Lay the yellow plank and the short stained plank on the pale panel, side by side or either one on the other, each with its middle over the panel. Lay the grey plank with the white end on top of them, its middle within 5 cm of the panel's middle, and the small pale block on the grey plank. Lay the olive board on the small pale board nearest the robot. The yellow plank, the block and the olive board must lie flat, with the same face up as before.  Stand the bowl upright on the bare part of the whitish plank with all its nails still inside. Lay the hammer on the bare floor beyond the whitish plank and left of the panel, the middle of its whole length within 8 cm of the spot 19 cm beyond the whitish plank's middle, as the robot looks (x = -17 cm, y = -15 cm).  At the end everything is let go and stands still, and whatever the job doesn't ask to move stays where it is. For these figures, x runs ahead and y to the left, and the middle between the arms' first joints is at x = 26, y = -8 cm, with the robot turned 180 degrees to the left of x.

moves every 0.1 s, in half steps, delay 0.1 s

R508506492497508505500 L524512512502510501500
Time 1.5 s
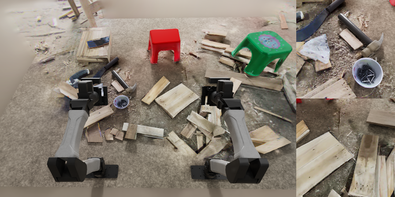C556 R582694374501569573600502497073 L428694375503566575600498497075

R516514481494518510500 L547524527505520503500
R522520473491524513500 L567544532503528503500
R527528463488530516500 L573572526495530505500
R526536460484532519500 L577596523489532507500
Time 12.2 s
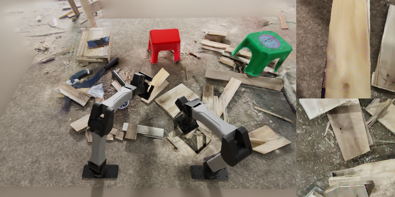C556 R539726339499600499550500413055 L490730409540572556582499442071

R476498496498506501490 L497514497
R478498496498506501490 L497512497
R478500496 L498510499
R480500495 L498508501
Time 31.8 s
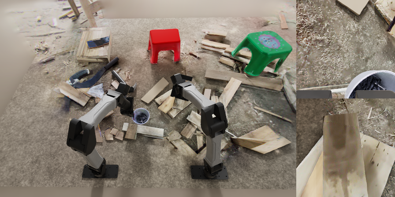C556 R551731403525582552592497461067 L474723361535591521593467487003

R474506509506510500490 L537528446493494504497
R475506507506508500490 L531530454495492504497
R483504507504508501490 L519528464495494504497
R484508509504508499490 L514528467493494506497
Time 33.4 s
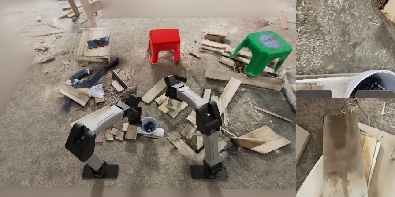C556 R543735406524580555591502458067 L484730349535591522594467489003

R504522491499504496490 L496526486493500506497
R504522491499504496490 L496526486495500505497
R504518491 L496526486495500505497
R501510496 L497522488495500504497
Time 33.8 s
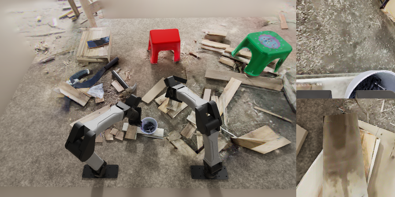C556 R543737405525580554590501457067 L484731349535591521594467489003

R502504499 L498516494
R502502499499502498514 L499510498497500503531
R500502500499500498508 L499510498497500503531
R500502500500500500507 L499510498497500503526
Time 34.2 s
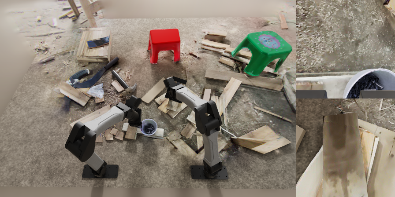C556 R543738405526580554590500456071 L484732348534592521594467490018

L499508498499500502505
L499506498
hold
hold
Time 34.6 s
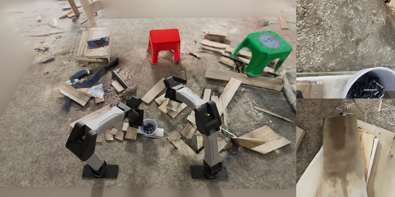C556 R543738405527580554590500456075 L484733348534592520594468490033

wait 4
R495480491 L490478494
R492458486 L483454490
R494440477501494502500 L475428499502498499500
R494420479508488506500 L477400521511496495500
R504418478513482509500 L482402563521488492515
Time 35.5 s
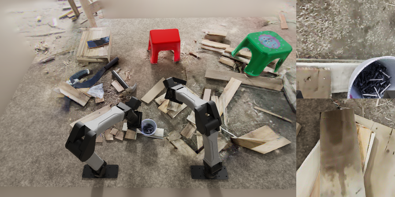C556 R543738402528581551590497456075 L481731343528595513596472493033

R514424475515476508500 L482424592524482496515
R517440479512474507500 L480448593519482501510
R523456477508472506500 L478470593514480505500
R529464478508474506500 L476484596512478507500
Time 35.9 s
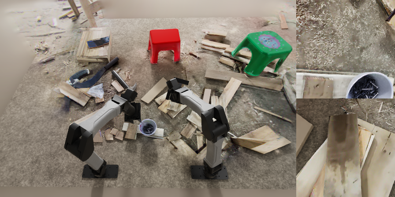C556 R544731397517579559594504467075 L479723355528593523596472499047

R533464478508472506500 L476484600513476509500
R524462483509476504500 L481480582512480505500
R524462483510474506500 L482476586514478505500
R526464481512472505500 L480478593514476505500
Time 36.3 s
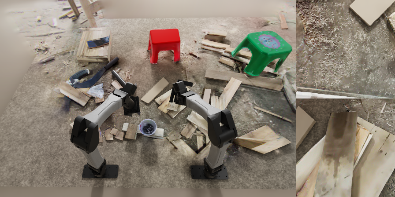C556 R547731394509578561597507476075 L477724366521594528597476507047

R533466476512470507500 L477480604514474506500
R527464484510474506500 L477482583510478506500
R524466483510472506500 L477482583510476506500
R524468481514470505500 L476480587512476505500
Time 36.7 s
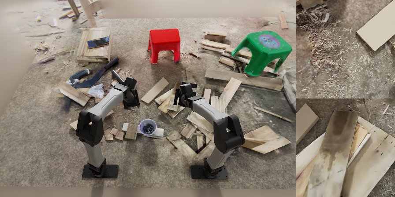C556 R552730391500576564598511487075 L475725378515593533597479516047

R530470473514468506500 L474482602514472506500
R523470479512472505500 L475482582512476505500
R524470481512470505500 L473484582510476506500
R523472479514468505500 L472484587510476506500
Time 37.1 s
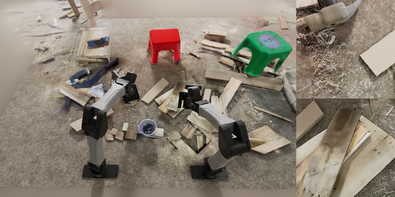C556 R556730387489574566599515499075 L473725390507592537595482525047

R530472473516466506500 L472486601512474507500
R522470482514472505500 L472486580510478506500
R521472480516470504500 L472490578510478506500
R523474477516468506500 L471492585512476505500
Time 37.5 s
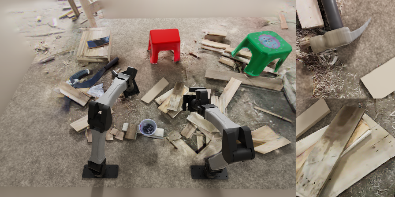C556 R560730383479571567598518512075 L471727402500592540593485534047

R531476471516466506500 L471496599514474505500
R520474482516472504500 L470496572509480504500
R524472475520464505500 L470500566507482504500
R534476464523456508500 L470498566507484504500
